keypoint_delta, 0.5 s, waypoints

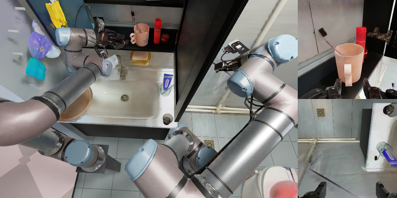R 375 575 455, 1 89 45, -100 -3 7, 88. L -120 591 672, 76 44 48, 53 0 -85, 42. Camera 994, 2 89 46, 100 -2 0

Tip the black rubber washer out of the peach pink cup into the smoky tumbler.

L504500511500498499507498493
